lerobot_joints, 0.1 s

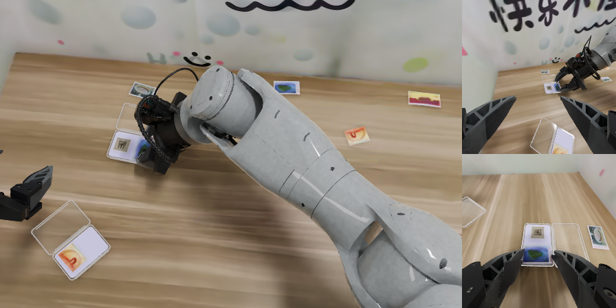R joints -39 -85 24 -58 15 32 44, 471 161 18, 9 63 -77, 99 -13 0, 50. L joints 134 -51 -128 -139 -47 49 -10, 353 298 180, 77 -22 -60, -27 -96 1, 79. Camera 102 -21 801, 42 4 -91, 8 -100 0
{"right_j1.pos": -38.8, "right_j2.pos": -85.1, "right_j3.pos": 24.4, "right_j4.pos": -58.3, "right_j5.pos": 15.0, "right_j6.pos": 31.9, "right_j7.pos": 43.7, "right_grip.pos": 64, "left_j1.pos": 134.3, "left_j2.pos": -51.4, "left_j3.pos": -127.9, "left_j4.pos": -139.1, "left_j5.pos": -47.1, "left_j6.pos": 49.2, "left_j7.pos": -10.0, "left_grip.pos": 100}

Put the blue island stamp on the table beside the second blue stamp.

{"right_j1.pos": -39.1, "right_j2.pos": -85.8, "right_j3.pos": 24.0, "right_j4.pos": -57.0, "right_j5.pos": 14.7, "right_j6.pos": 30.9, "right_j7.pos": 43.4, "right_grip.pos": 65, "left_j1.pos": 134.3, "left_j2.pos": -51.4, "left_j3.pos": -127.9, "left_j4.pos": -139.1, "left_j5.pos": -47.1, "left_j6.pos": 49.2, "left_j7.pos": -10.0, "left_grip.pos": 100}
